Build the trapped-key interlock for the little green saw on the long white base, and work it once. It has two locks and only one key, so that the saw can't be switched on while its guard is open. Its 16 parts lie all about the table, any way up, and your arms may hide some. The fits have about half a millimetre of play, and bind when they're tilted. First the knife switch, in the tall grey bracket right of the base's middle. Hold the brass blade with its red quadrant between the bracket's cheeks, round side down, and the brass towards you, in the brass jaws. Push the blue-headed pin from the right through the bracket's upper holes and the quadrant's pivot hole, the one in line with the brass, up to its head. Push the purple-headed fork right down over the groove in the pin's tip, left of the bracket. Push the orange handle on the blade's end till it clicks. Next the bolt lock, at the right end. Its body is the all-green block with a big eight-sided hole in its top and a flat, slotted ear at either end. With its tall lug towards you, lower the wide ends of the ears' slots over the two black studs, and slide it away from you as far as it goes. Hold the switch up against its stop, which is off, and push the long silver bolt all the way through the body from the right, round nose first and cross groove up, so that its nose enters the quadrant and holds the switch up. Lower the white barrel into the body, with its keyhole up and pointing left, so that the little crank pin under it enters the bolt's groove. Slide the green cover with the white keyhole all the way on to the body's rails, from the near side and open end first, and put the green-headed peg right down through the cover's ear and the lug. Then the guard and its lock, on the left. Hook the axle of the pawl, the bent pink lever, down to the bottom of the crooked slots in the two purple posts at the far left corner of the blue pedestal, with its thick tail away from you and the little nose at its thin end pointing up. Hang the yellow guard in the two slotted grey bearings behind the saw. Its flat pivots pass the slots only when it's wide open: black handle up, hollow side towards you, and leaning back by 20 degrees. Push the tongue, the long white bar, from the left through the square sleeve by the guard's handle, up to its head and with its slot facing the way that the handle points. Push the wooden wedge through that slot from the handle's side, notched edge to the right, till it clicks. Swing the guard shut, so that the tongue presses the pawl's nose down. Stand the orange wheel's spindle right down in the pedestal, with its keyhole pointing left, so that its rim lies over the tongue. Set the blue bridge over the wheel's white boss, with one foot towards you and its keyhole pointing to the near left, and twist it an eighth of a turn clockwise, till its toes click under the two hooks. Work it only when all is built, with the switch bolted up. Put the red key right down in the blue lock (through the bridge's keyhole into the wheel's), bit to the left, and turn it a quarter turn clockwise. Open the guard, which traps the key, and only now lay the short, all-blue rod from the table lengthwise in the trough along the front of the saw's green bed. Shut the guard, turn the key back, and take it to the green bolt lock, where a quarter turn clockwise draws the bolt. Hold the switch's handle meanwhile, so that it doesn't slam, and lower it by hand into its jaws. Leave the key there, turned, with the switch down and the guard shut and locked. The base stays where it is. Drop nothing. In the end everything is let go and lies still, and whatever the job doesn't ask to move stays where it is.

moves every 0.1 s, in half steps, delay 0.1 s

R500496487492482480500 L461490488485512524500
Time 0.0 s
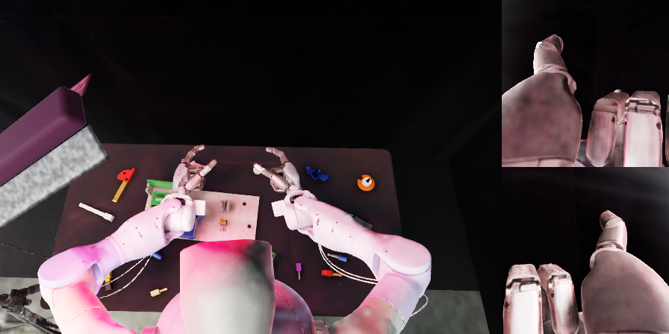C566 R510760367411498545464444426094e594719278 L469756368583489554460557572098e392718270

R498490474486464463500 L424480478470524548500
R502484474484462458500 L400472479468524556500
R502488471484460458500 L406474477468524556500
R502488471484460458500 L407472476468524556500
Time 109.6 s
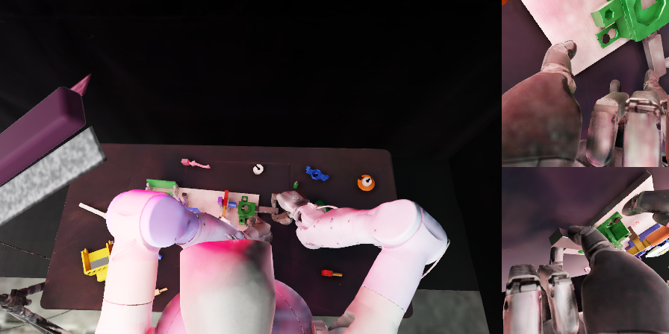C566 R521794336465593505489501401017e585686292 L502790318484582555597503525066e450672295

R493500501
R493500501
R495500502
R495500502
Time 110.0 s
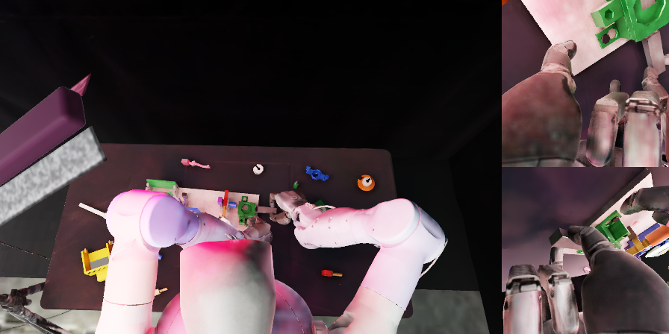C566 R519794336465593505489501401017e584686292 L502790318484582555597503525066e450672295

R493500501
R493500501
R493498501
R493498501
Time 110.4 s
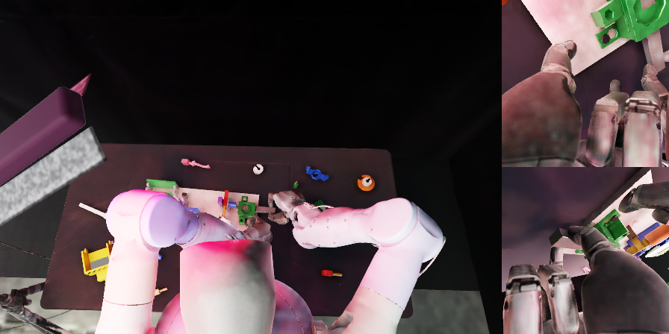C566 R518794337465593505489501401017e583686293 L502790318484582555597503525066e450672295

R495500502
R495500502
R493500501
R493500501
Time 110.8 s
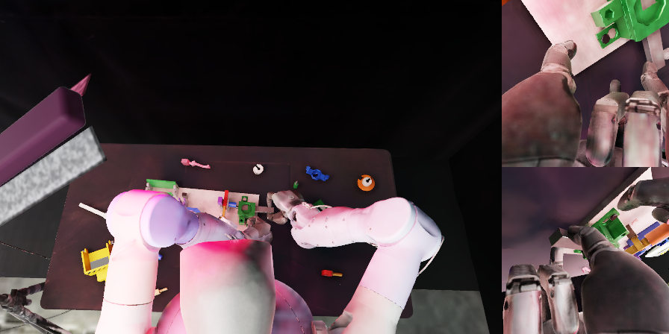C566 R517794337465593505489501401017e582686293 L502790318484582555597503525066e450672295

R493500501
R493500501
R495500502
R495500502
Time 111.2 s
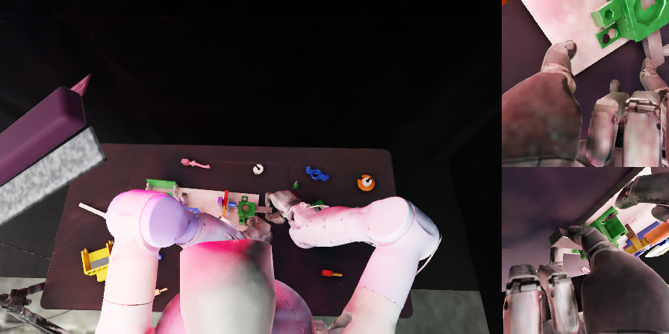C566 R516794337465593505489501401017e581687294 L502790318484582555597503525066e450672295

R493500501
R493498501
R493498501
R493500501
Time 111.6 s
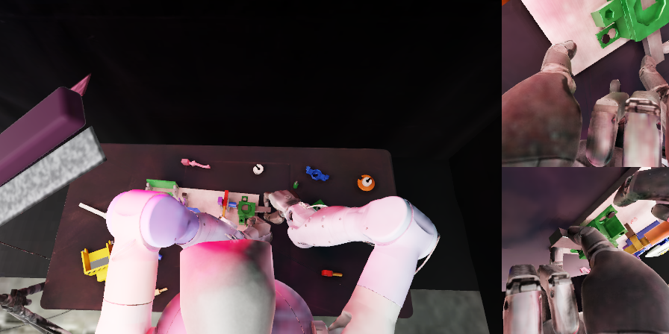C566 R514794337465593505489501401017e581687294 L502790318484582555597503525066e450672295

R495500502
R495500502
R493500501
R493500501
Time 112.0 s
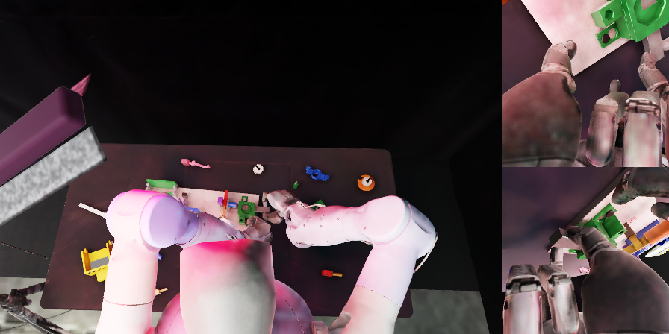C566 R513794337465593505489501401017e580687294 L502790318484582555597503525066e450672295

R493500501
R493500501
R493500501e487494507
R493500501e486494506
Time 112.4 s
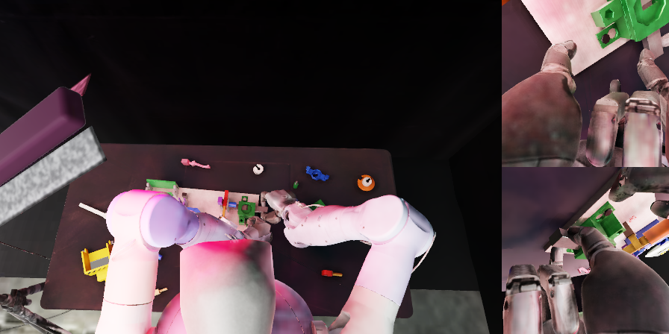C566 R512794337465593505489501401017e579687295 L502790318484582555597503525066e450672295

R496498500
hold
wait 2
L475464496496508500495
L448426491490514497495
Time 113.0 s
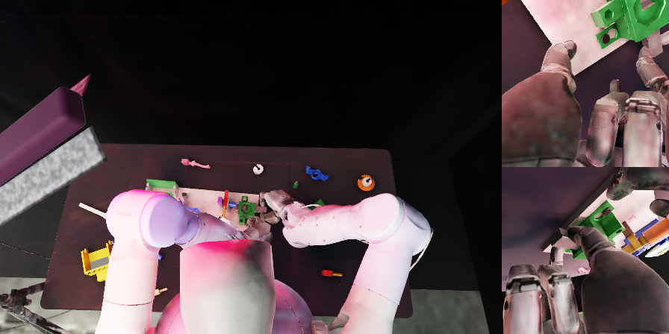C566 R511794337465593505489501401017e577686296 L501789318484583554597503523066e447670295

L440412498488514496490e392426473
L440414498488514496492e385436464
L431444515482516495481
L423478530477522497485
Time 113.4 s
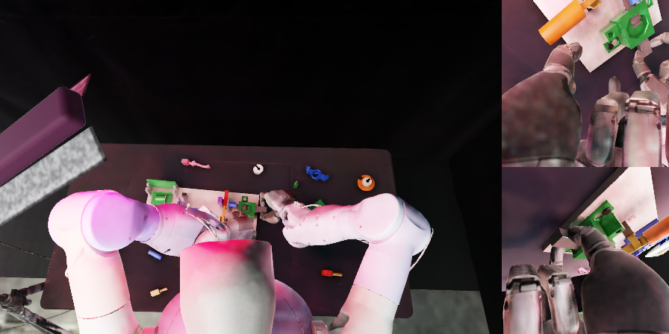C566 R511794337465593505489501401017e577686296 L489773317492588547599503511049e430657290

L439530504474528498493
L461572475474534498500
L482552479485520499500
L495514493
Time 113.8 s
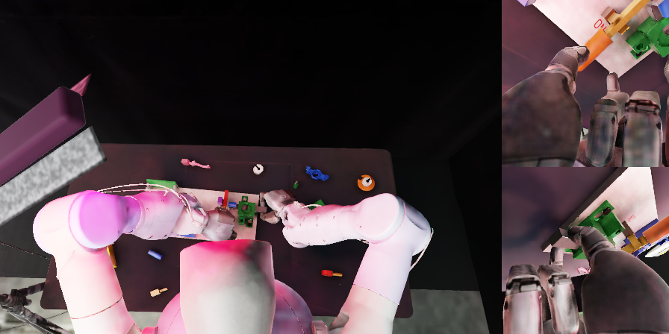C566 R511793337465593505489501401017e577686296 L478779316502595532600501491037e423661290

hold
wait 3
L496516500497498501500
L490534502496496503500
L493540501
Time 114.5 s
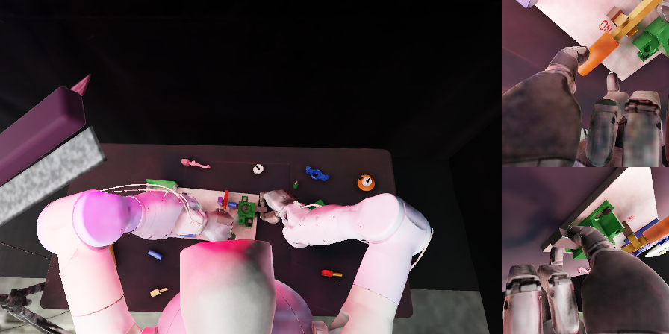C566 R511793337465593505489501401017e577686296 L477783316501595530600501491037e423664291

L498538504
L500522500
L499508497e519498503
L501502498500500500490e521494502
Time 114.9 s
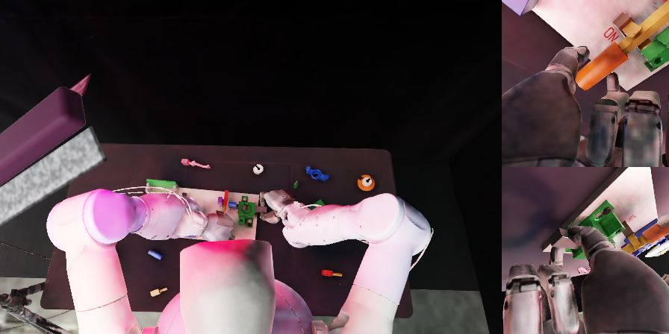C566 R511793337465593505489501401017e577686296 L476788316501596530600502492037e424668293

L502502496500500500490
L501502498500500500471
L500502500500500500476
L500500500500500500481
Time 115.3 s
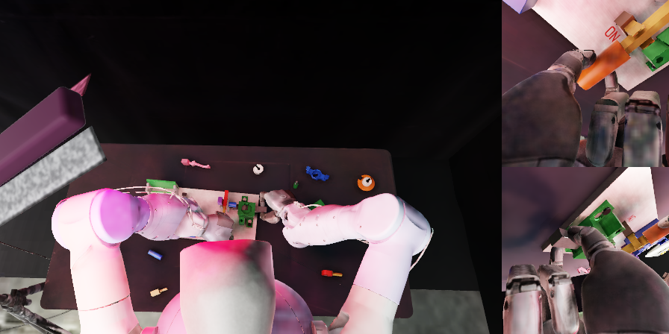C566 R511793337465593505489501401017e577686296 L476789316501596530600502492022e427668294

L500500500500500500481
L500500500500500500481
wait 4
L500492500500502500490
L500482500498504499490
L501472503496502500490
L501466507493500501490
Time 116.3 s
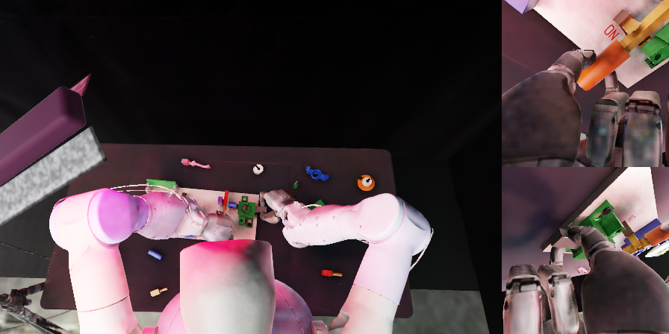C566 R511793337465593505489501401017e577686296 L476786316501596528599502490022e426666293

L503462511491500500490
L503460515491500500490
L502462517493500501490
L503464520493500501490
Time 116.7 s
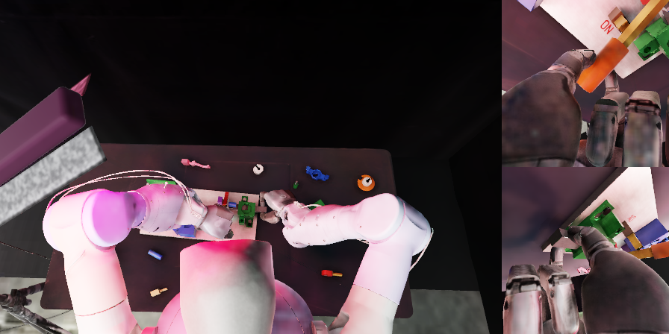C566 R511793337465593505489501401017e577686296 L476779318501598522599502490022e426661291

L503470520491500500490e484498496
L503474520491500500490e483504498
L501482519493498501490
L501486514
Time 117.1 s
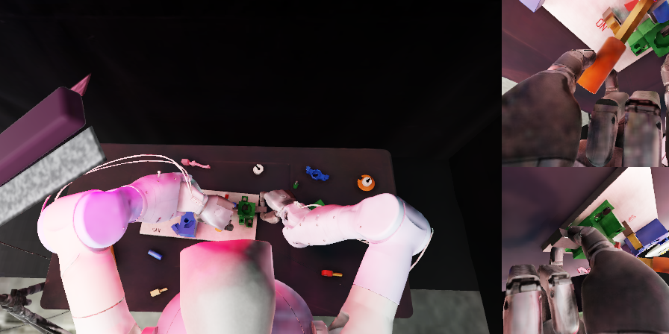C566 R511793337465593505489501401017e577686296 L477773321500599515599501489022e425660290

L500492509
L500498504
hold
hold
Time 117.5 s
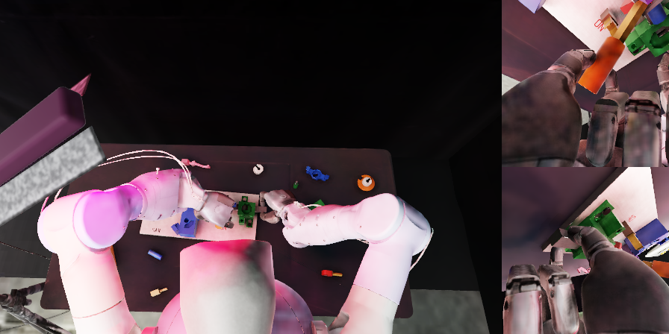C566 R511793337465593505489501401017e577686296 L477772322500599514599501489022e425660290

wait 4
L499496506497500501490
L501494507
L501496507497498501490
L500500500500500500490
L500500500500500500490
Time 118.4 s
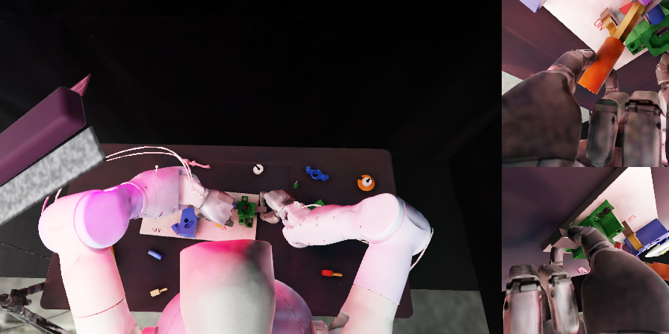C566 R511793337465593505489501401017e577686296 L477771323500599512599501489022e425661290

hold
hold
hold
hold
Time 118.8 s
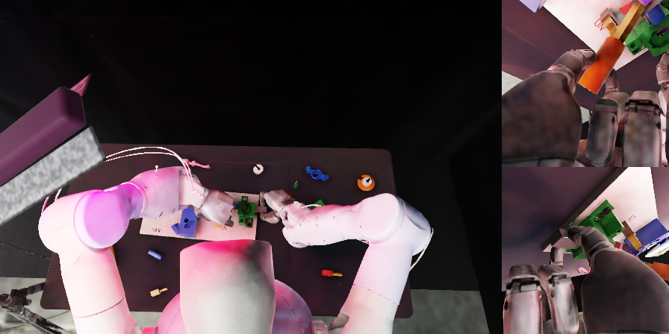C566 R511793337465593505489501401017e577686296 L477771323500599512599501489022e425661290

R497502501
R495502502
R496502500
R496500500
R495500502
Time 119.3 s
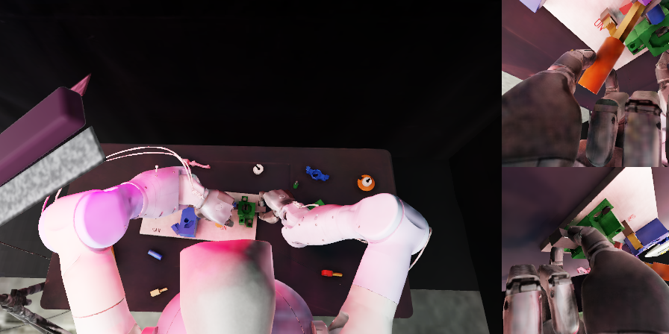C566 R510794337465593505489501401017e577687296 L477771323500599512599501490022e425661290

R493500501
R493500501
R496500500
R496500500
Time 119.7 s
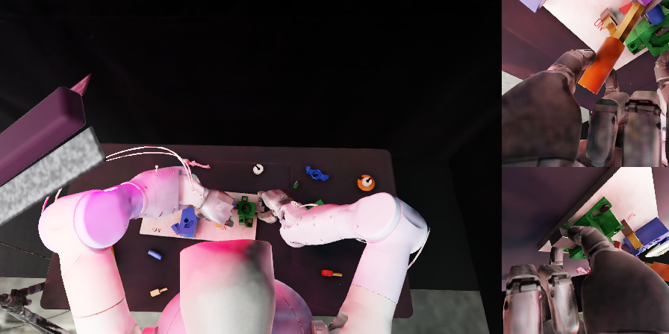C566 R509794338465593505489501401017e576687296 L477771323500599512599501490022e425661290

R493500501
R493500501
R493500501
hold
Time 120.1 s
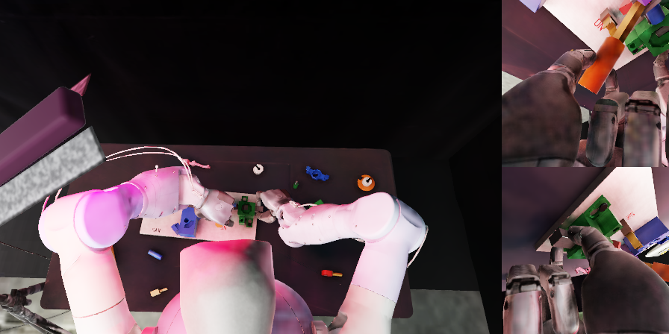C566 R508794338465593505489501401017e575687297 L477771323500599512599501490022e425661290

R500500500
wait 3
R500500500500500500514 L500500500500500500514
R500500500500500500506 L500500500500500500507
L500500500500500500507
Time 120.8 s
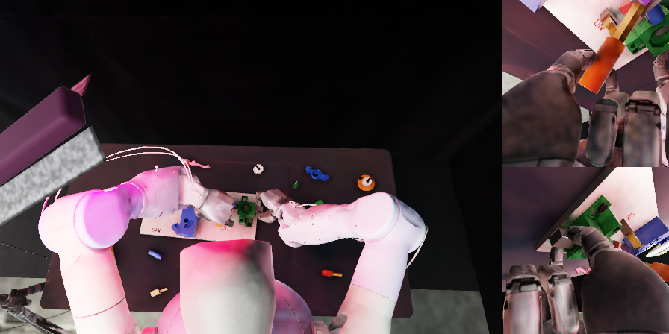C566 R508794338465593505489501401019e575687297 L477771323500599512599501490024e425661290

hold
hold
hold
R503500499500500500513 L500500500500500500513
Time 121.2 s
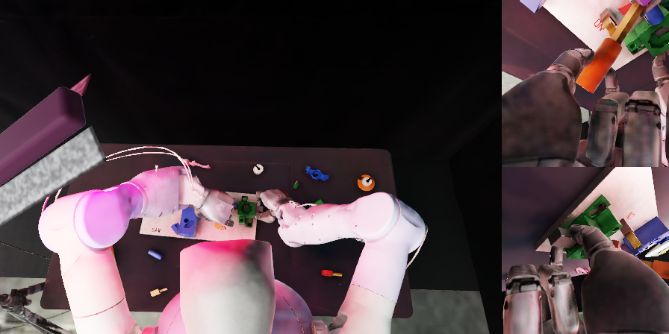C566 R508793338465593505489501401021e575687297 L477771323500599512599501490026e425661290

R503500499500500500513 L499498502500500500513
R503500499500500500507 L500498504500500500507
R503500499 L500498504
hold
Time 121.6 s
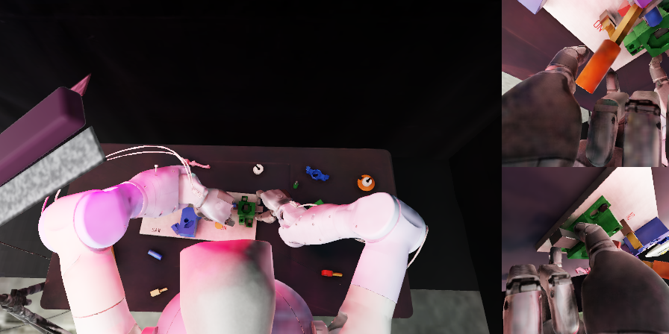C566 R508794338465593505489501401031e575687296 L477771324500599512599502490037e425660290

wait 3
R509486500 L501496503
R515472501 L503490504
R518454517506500497500 L502488505
R521442529514498496500 L500490504
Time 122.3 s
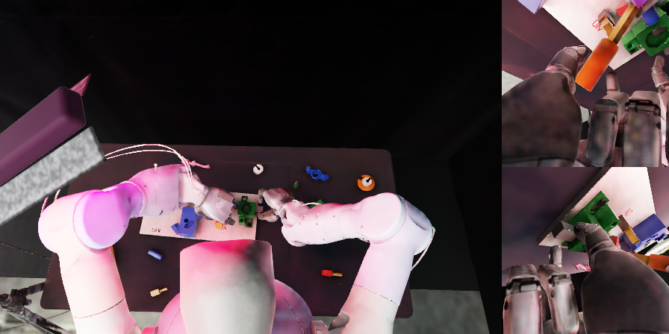C566 R510789338465593506489502401031e578683295 L477769324500599512599501490037e425660290

R516432547522498498505 L500490504
R511428560528498499505 L502490505
R482454568529500513510 L502490505
R456480570526502527508 L502490505
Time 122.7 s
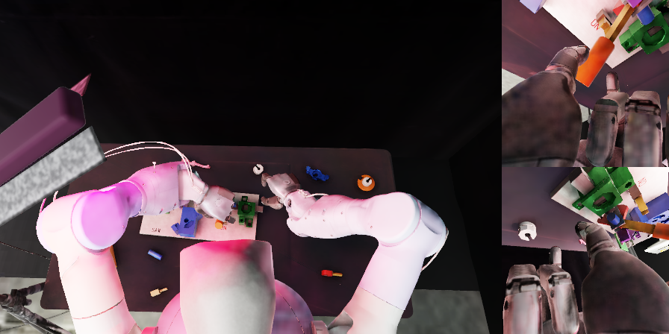C566 R512776349464591521490519402037e579678293 L478767325500599512599501490037e425659290

R477514574519504524507 L502490505
R508536583517506516505 L502488505
R522554577517506507500 L500488504
R524564569515504501500e487594500 L499488506
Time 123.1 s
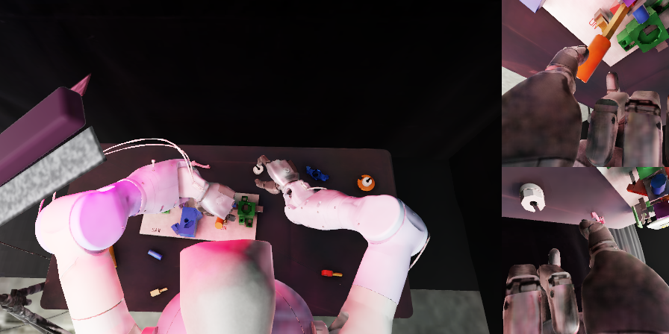C566 R510779366453580536483532407045e577691296 L478765326500599512599501490037e425658289

R513538536507502499500e497560496 L500494504
R506512506
hold
hold
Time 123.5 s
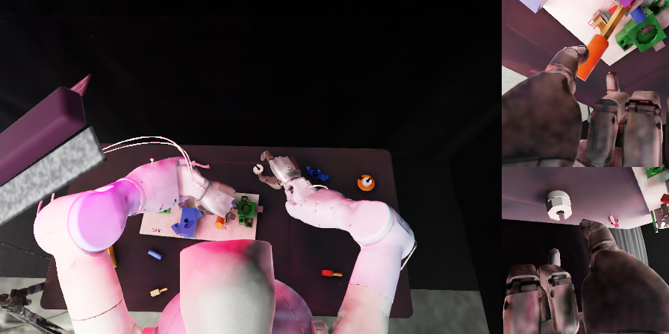C566 R512785373453578541482537409045e575701296 L478764327500599512599501490037e425658289

hold
R499514506490492493500
R496528512483482484500
R492532511483480482500
R490534511483484482500
R489538508489490490500
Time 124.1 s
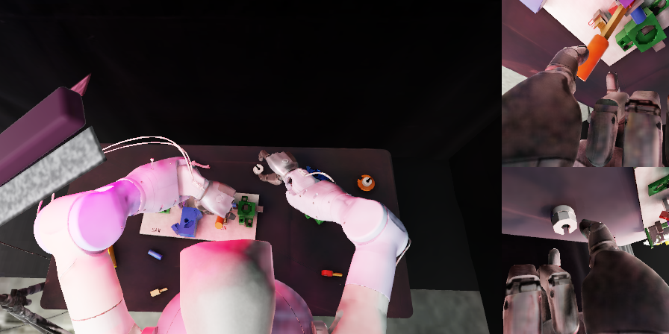C566 R512791375459587527496528404045e572702297 L478764327500599512599501490037e425658289

R490542506495496497500
R492526503498498499492
R493504501500500500492
R496498500500500500490
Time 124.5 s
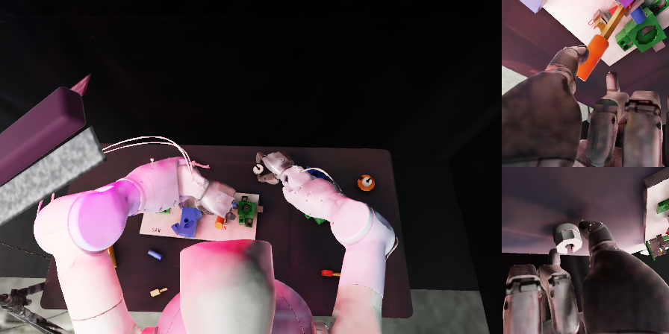C566 R510797376461589522500524403042e567707298 L478764327500599512599501490037e425658289

R496498500500500500495
R496500500500500500465
R497500501500500500467
R500500500500500500473
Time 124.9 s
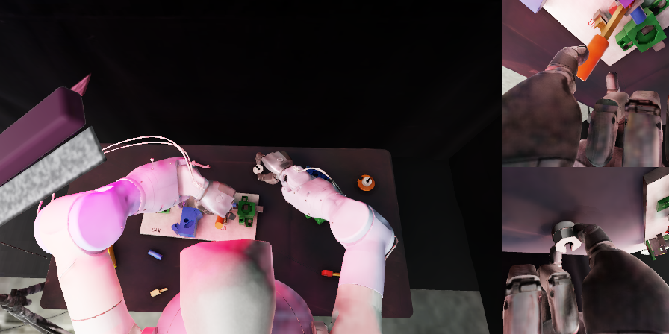C566 R509797377461589522500524403029e567706298 L478764327500599512599501490037e425657289

R500500500500500500473
R498500499500500500473
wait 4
R498476495500498500490 L510482498507504495510
R498450490498496499490 L520462497514506491510
R493442462496482491490 L520464501517508493514
R482448432494468486490 L515476501518508496510
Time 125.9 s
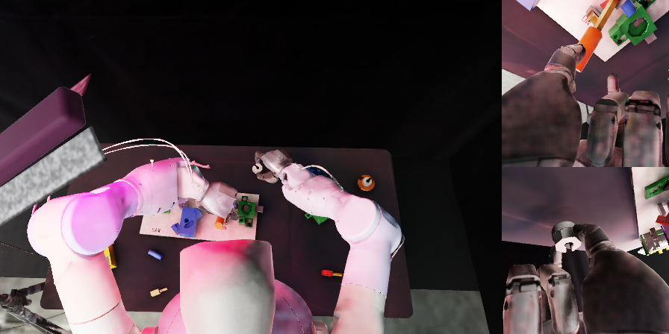C566 R508790374461590519505523403029e570700298 L481759327504598519599499487048e424654287

R479456419492462485490 L507502504519508503513
R480464415492460485490 L498522508518510509510
R479474412492460485490 L491536500514510512508
R477484411491458482490 L487540491511510513500
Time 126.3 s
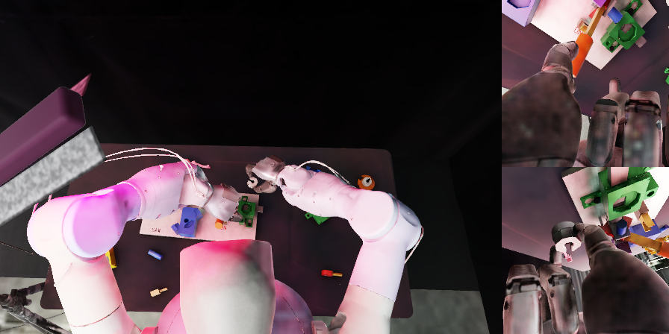C566 R504781356468595504534516407029e573686297 L482761328502595531598504480063e427652286

R475498410491458482490 L482544486510510515500
R474506407491458484490 L480546483508508515500
R485506447496476491490 L489528487503504508500e499512506
R498502487499494497490 L496508495e490508502
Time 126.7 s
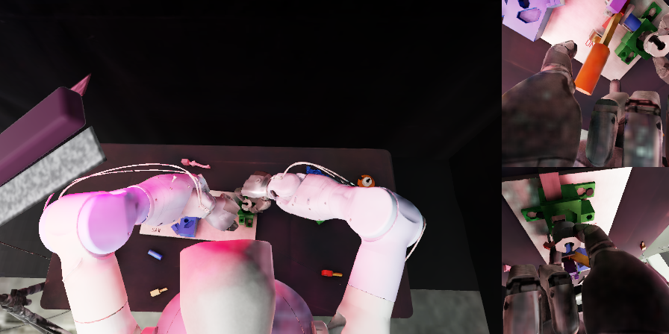C566 R499781338481598491561505421029e570678297 L478770325495592538596515475065e430654288

hold
hold
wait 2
R501506503
R501514503
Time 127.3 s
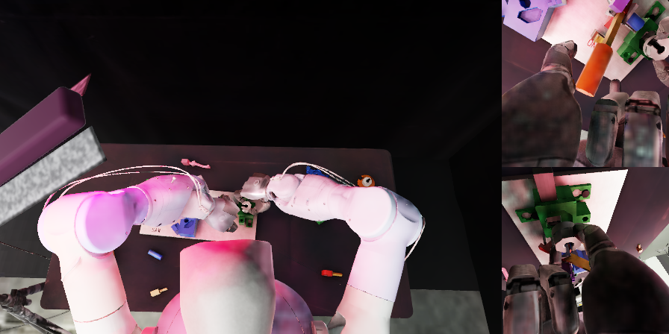C566 R499781337481598490562504422029e570678297 L478770325495592538595516475065e429655288

R499516502
R499516502499498502490
R499510502
hold
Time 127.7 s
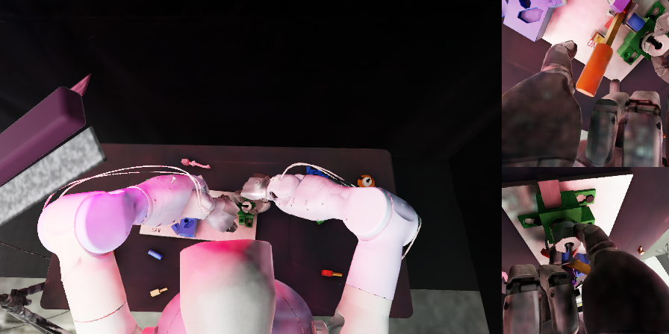C566 R499784338481598490562504422029e569680298 L478770325495592538595516475065e429655288

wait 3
R498500499
R499498497
hold
hold
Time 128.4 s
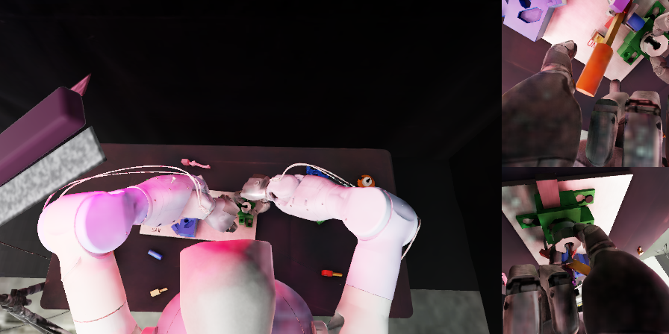C566 R499785337481598490563504422029e569681298 L478770325495592538595516475065e429655288

hold
hold
R501502503
hold
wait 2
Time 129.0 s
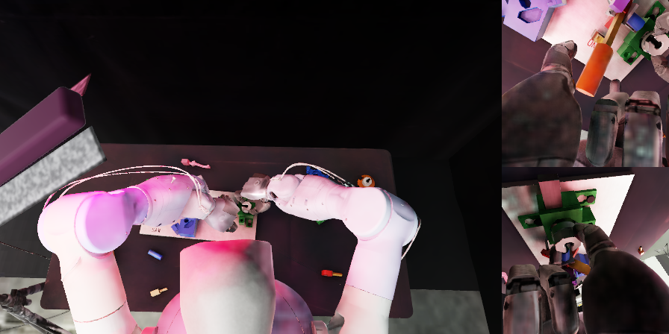C566 R499785338481598490562504422029e569681298 L478770325495592538595516475065e429655288

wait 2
R500502500
R501504498
R501506498
R500506500
R500506500
R500506500
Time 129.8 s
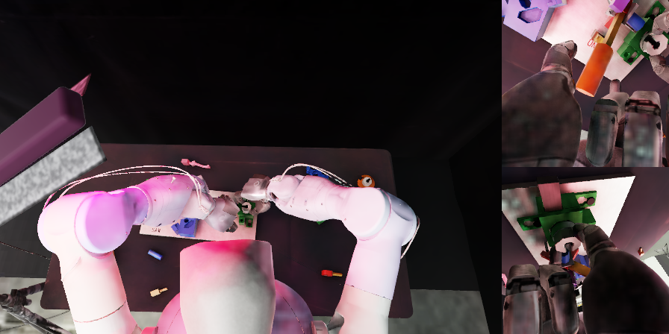C566 R499786337481598490562504422029e569682298 L478770325495592538595516475065e429655288

R500506500
R500506500
R500506500
R500506500
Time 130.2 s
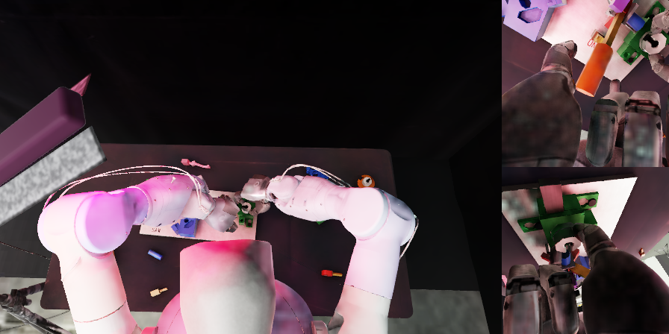C566 R499787338481598490562504422029e568682299 L478770325495592538595516475065e429655288

R500504500
hold
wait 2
R501502498500498500490
R500500500500494500490
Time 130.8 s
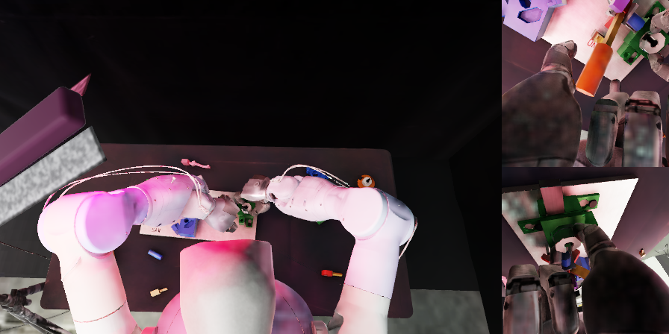C566 R499787338481598490563504422029e568683299 L478770325495592538595516475065e429655288

R500500500500494500490
R500500500500494500490
hold
hold
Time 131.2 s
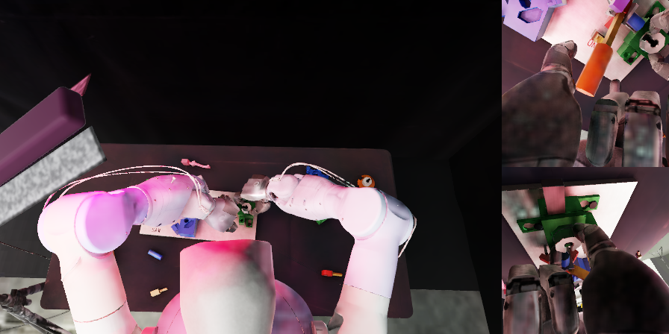C566 R499787338481598489566504425029e568683299 L478770325495592538595516475065e429655288

hold
hold
R500500500500500500514
R500500500500500500506
R500500500500500500506
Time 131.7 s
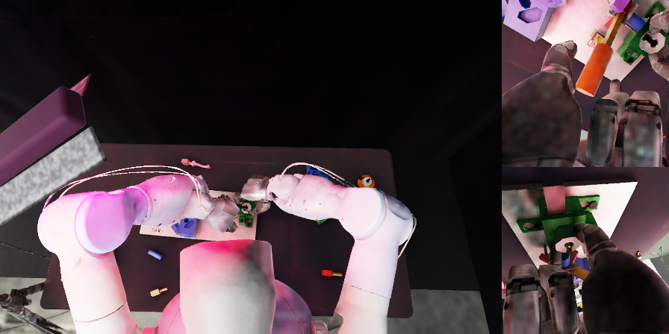C566 R499787338481598489566504425031e568683299 L478770325495592538595516475065e429655288

R500500500
R500500500
hold
R502500501500500500505
R502500501500500500505
R502500501
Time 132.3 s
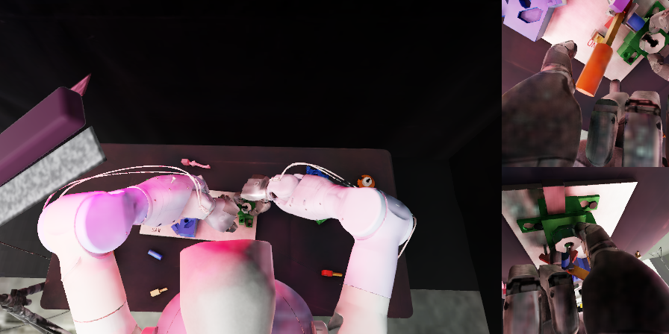C566 R499787338481598489566504425034e568683299 L478770325495592538595516475065e429655288

R502500501
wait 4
R504492502
R505486503
R505482503
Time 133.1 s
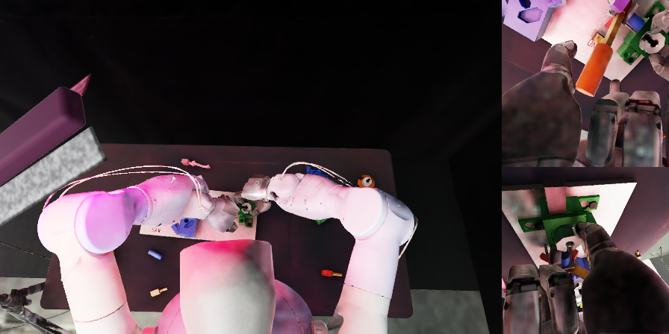C566 R499786338481598489566504425035e568682299 L478770325495592538595516475065e429655288

R505482503
R504480505
R504478505
R504476505
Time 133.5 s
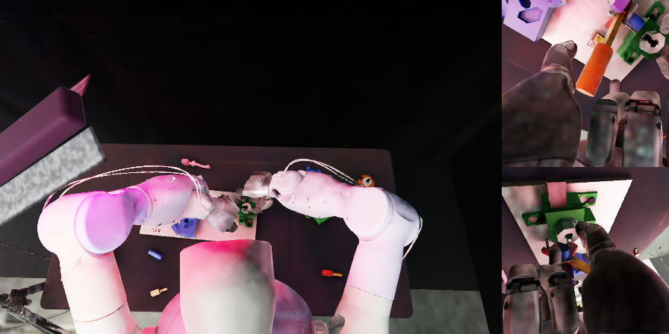C566 R501782339481598489566504425035e570680298 L478770325495592538595516475065e429655288

R504474505
R504468505
R503466506
R513472505501502498505
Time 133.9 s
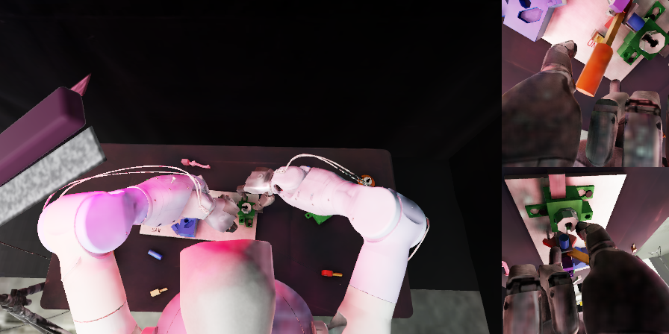C566 R502776340481598489566504425035e571676296 L478770325495592538595516475065e429655288

R526478502503502495505
R563498497506504489514
R595516491510508485512
R604522492510508485517
